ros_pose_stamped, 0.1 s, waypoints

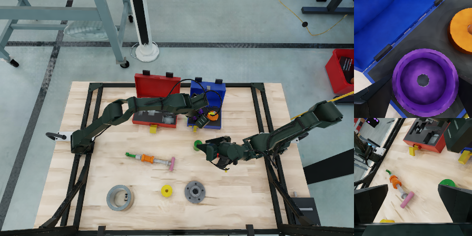R -18 -112 150, 35 81 -47, 47 -58 -66, 77. L 178 -97 56, 32 -39 -87, -77 -63 0, 62. Camera -304 10 1007, 43 -1 -90, 0 -100 1
right_pose: {position: {x: -0.0183, y: -0.1120, z: 0.1500}, orientation: {x: -0.845, y: -0.136, z: -0.279, w: 0.436}}
right_gripper: {position: 0.0773}
left_pose: {position: {x: 0.1784, y: -0.0973, z: 0.0556}, orientation: {x: 0.873, y: -0.413, z: 0.234, w: 0.112}}
left_gripper: {position: 0.0617}

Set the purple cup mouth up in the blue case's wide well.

right_pose: {position: {x: -0.0185, y: -0.1125, z: 0.1501}, orientation: {x: -0.847, y: -0.135, z: -0.277, w: 0.434}}
right_gripper: {position: 0.0782}
left_pose: {position: {x: 0.1785, y: -0.0975, z: 0.0502}, orientation: {x: 0.873, y: -0.411, z: 0.235, w: 0.113}}
left_gripper: {position: 0.0209}
